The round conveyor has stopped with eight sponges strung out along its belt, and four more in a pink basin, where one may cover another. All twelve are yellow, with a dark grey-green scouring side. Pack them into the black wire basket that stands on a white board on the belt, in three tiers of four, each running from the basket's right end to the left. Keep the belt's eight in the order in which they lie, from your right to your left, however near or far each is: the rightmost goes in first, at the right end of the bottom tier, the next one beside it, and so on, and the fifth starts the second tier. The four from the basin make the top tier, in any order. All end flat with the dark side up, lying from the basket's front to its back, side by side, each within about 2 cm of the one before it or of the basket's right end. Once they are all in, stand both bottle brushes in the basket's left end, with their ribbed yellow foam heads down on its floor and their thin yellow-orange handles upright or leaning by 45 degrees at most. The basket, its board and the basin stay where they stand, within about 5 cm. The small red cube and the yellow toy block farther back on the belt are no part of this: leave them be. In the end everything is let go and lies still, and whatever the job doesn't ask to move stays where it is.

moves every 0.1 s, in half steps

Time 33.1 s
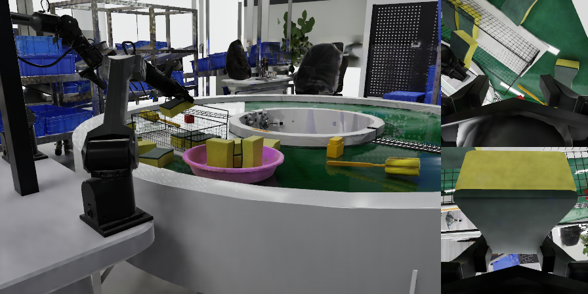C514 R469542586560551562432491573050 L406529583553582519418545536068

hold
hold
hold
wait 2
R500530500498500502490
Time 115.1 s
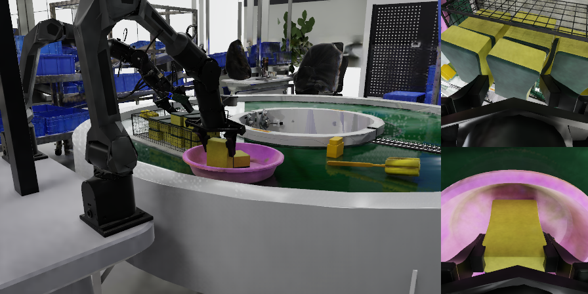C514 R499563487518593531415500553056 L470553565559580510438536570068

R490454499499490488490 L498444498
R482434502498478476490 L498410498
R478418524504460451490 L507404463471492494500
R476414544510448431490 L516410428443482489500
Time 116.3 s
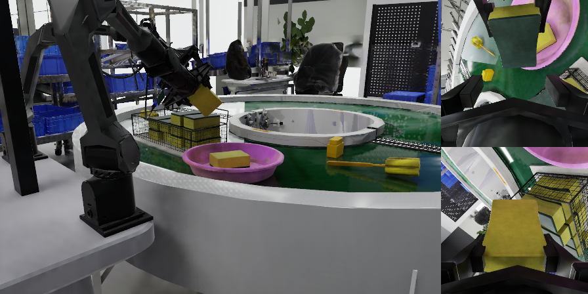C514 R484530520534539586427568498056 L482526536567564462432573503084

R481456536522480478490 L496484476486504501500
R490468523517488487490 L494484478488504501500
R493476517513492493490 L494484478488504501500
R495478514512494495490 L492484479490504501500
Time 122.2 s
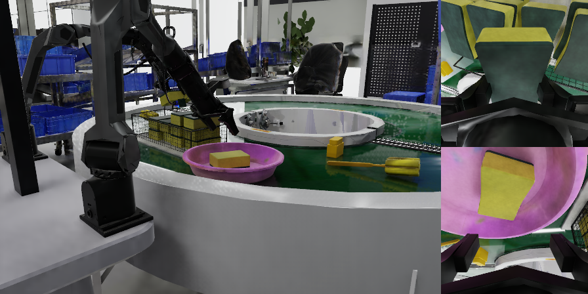C514 R503556515549581532442503582085 L465540582550586495439540568055

R531550467496560526500 L487508511506502505490
R525536466493544517500 L489508509506502505490
R517518466491524507500 L489508509504502506490
R513506469490512501500 L489506507504502506490
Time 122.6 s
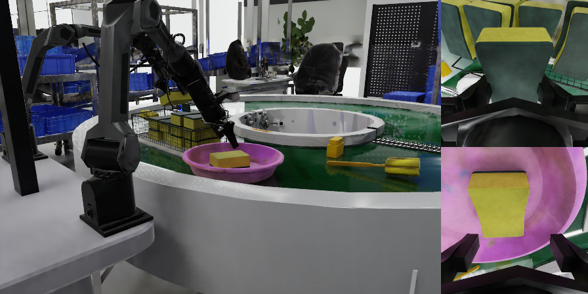C514 R505563515545586524462495592085 L464541583550587496439538569055

R511498469488506497500 L490506505
R511496469488504495500 L492504505
R511496469488504495500 L496502502
R511496469488504495500 L498502500
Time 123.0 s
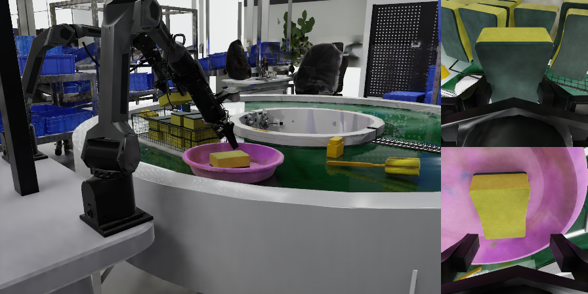C514 R506563514545586522463496593085 L463541583548588496439536570055

R510496473490502495500
R508496481492502497500
R505496488
R501496494
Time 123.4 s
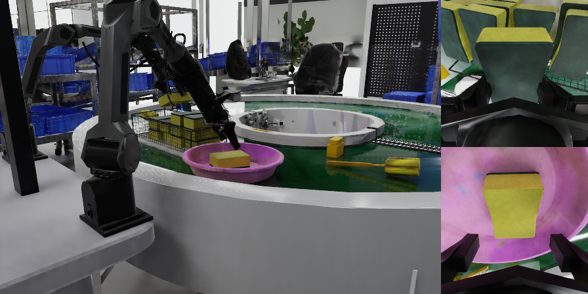C514 R507563511547587518465500594085 L463542583548588496439536570055

R500496498
hold
hold
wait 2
R504518502
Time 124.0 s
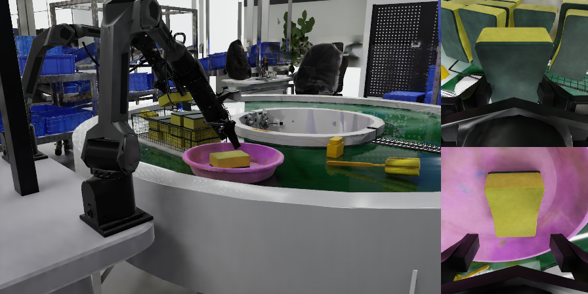C514 R507562511547586518465500594085 L463542583548588496439536570055

R508536503500498500500
R515562507500496502500 L500514502
R517584507 L498528502
R514576505 L500548504
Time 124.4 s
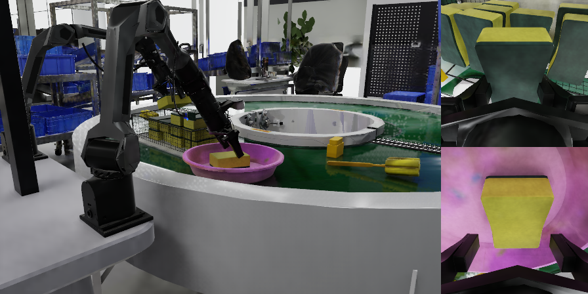C514 R509570511547586518463501593085 L462545583546589496439535571055

R508558505 L504558506
R504532504 L506548505499498494505
R500518502 L508538503
R498512500 L508522503
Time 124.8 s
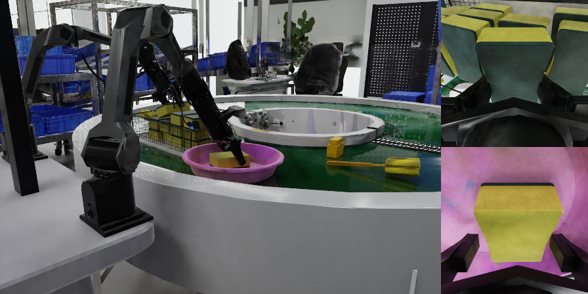C514 R511575512547586519463500593085 L462552583547588497439535571056

R498512498 L508512501
R498512498 L508508501
R498510498 L506508501
R498508498498500504460 L506508501498498500518
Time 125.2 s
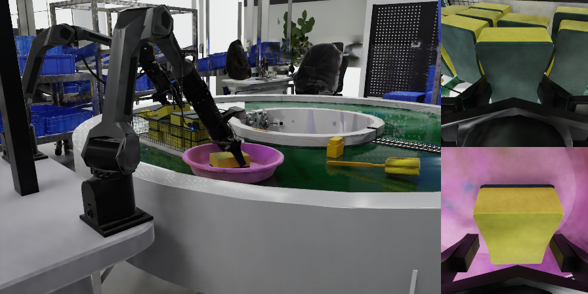C514 R510575512547586519463500593078 L462552583548588497440536571059

R498506498498500502460 L506508499498498500518
R498504498500500502466 L506506501498498500511
R498502500500500502482 L504502502
R498502500500500502482 L504498502
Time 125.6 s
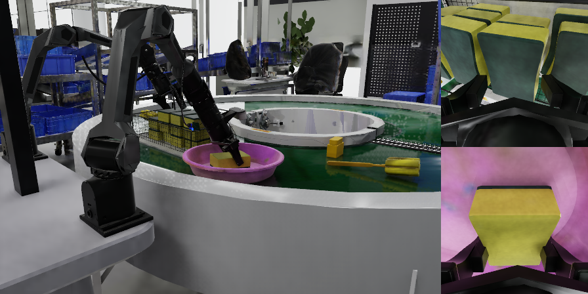C514 R510576512546587518463500593056 L462554583547588496439536571072

R498500500500500500482 L504496502
R498490500 L502486500
R498480500 L500476500
R479442510513508509490 L498444498498500498500
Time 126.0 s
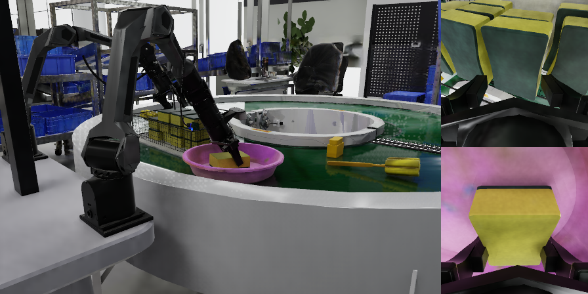C514 R510576512546587518463500593056 L463552583549587497439537570072

R461406519524516518490 L494414495
R427378542543526534490 L473420470472482496500
R399372561556530549490 L454434450447464490500
R374378577560528565490 L438450433423450488512
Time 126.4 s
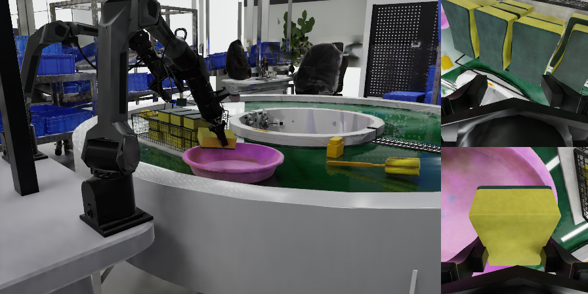C514 R499559517531590531481474595056 L460539580554584489433550555075

R361386584560526573490 L433460421409444488512
R353394593555518582490 L431456418403444488507
R350396597553514586490 L430450414401444488500
R348400605548508592490 L432442411399448489500
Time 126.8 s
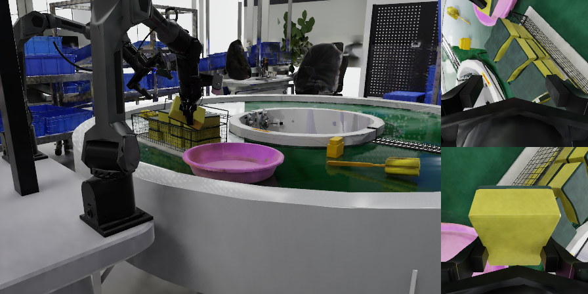C514 R477544530497585553511448585056 L449531569567569473428570500084

R347402611544504597490 L432438407395450489500
R359412612538500597490 L442438405397456487500
R371422609534498597490 L450442404398462487500
R403434585527496578490 L470460426421474489500
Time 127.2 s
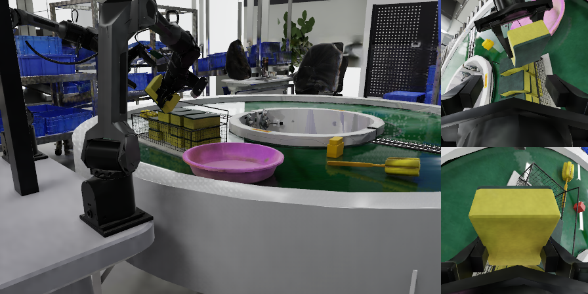C514 R457535546462564566540447575056 L439519556582547466442563448084

R429440562521496560490 L486476449439482493500
R455450536515498537490 L497492470462492497500
R467456519512496523490 L502502478474500500500
R473458510511496515490 L504506478480506502500
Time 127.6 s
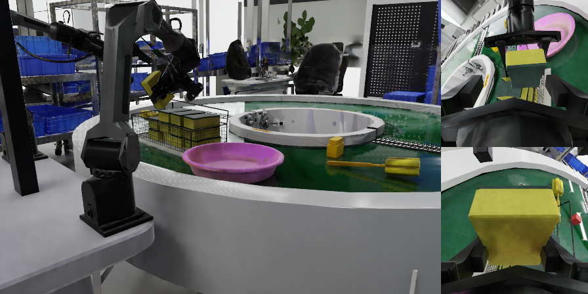C514 R453533551454556569549451572056 L438516554586540469450557434084

R477460508511496513490 L504508476482508502500
R476460506511496513490 L504508476482508502500
R476462506509496513490 L502508476484508501500
R480466506509496511490 L502508480486508501500
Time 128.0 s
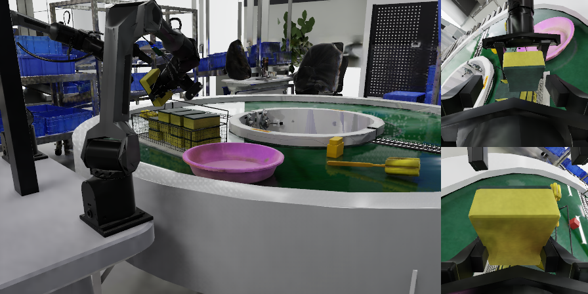C514 R452532552452553570550451571056 L438516553587538468451555433084

R486474503507498507490 L501508484490508503500
R492484501 L501508490494506502500
R496490500 L499504494
R498494498
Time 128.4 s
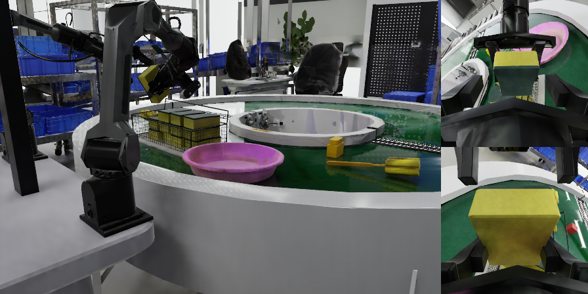C514 R450529553450550571551450571056 L438517551585538464448552432084

R500496498
hold
hold
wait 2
L510504495
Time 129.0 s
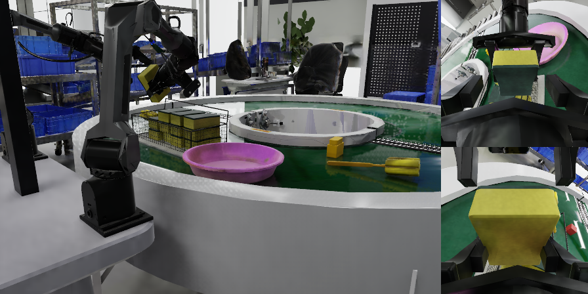C514 R450529553450549571550450570056 L438517551585538463447552432084

L521508490
L537514483
L549516484
L543512488
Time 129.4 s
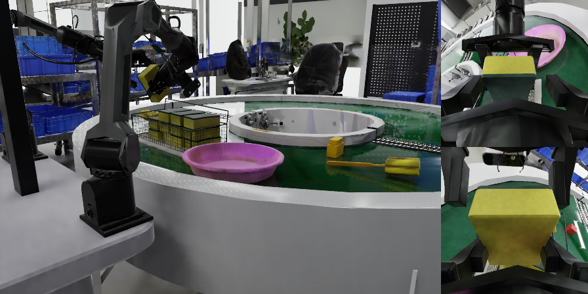C514 R450529553450549571550450570056 L443521547584539461446549432084

L536506495504496500500
L520496502506496498500
L511492507506496498500
L505490508506496496500
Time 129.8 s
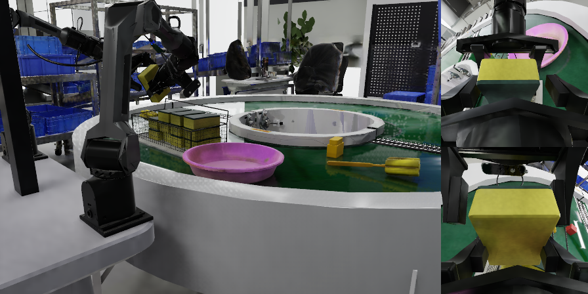C514 R450529553450549571550450570056 L446522546584539462446549432084

L505490508506498496500
L504490506506498498500
L502492506506498498500
L502492506506498498460
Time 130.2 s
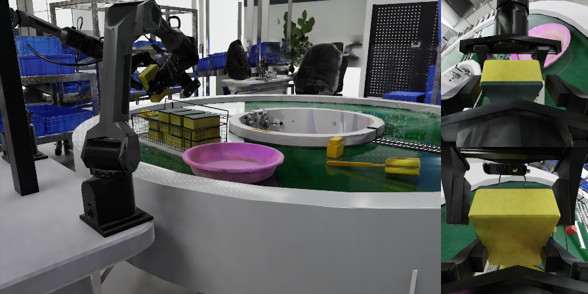C514 R450529553450549571550450570056 L447521546584539462447549431084

L500496504504500498460
L500496502504500498465
L498498498502500500481
L498498500502500500481
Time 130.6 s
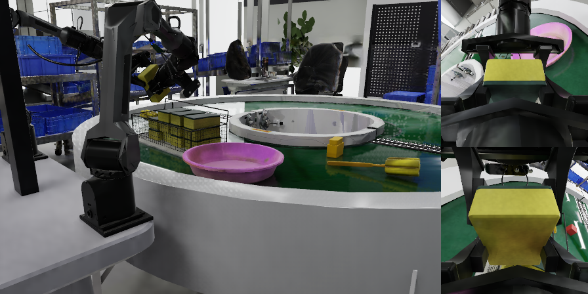C514 R450529552450549571550450571056 L447521547585539463447550431055

L498498500502500500481
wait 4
R500502500498500500531
R500502500498500500531
R505498494498500500522
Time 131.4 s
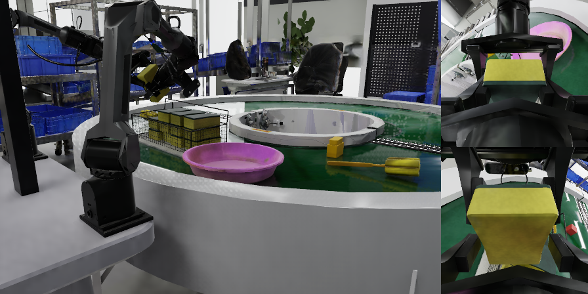C514 R450528552450549571551450570082 L447521547585539464447551432055

R511494487
R527478464 L501504512512504499490
R539466440 L502508522526506498490
R575490443491510489500 L500520552556512499490
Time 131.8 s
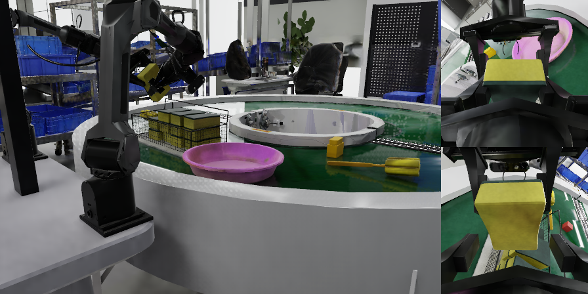C514 R455524547451550572551450570085 L447521548584541465446558439055

R605520455482520479500 L498532576579518503490
R635552464475530468460 L496546597593524508490
R658566469471536460460 L495554605599528512490
R672564469472540456460 L495556607600532516490
